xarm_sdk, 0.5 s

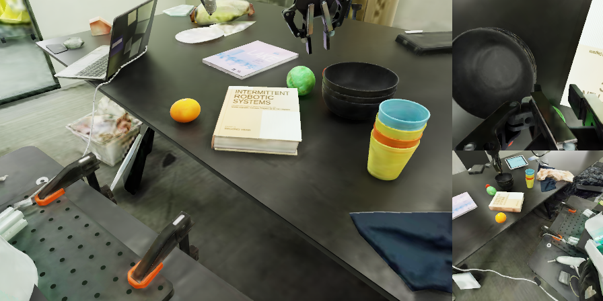R 705 -20 180, 14 -14 -98, -67 72 -20, 35. Camera 54 -310 410, 61 53 -60, 64 -77 -3
arm.set_servo_cartesian([705.3, -19.5, 180.2, -168.4, 0.2, -136.9])
arm.set_gripper_position(333)

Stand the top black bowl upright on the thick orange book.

arm.set_servo_cartesian([726.5, -29.4, 160.5, -167.2, -0.2, -135.3])
arm.set_gripper_position(336)
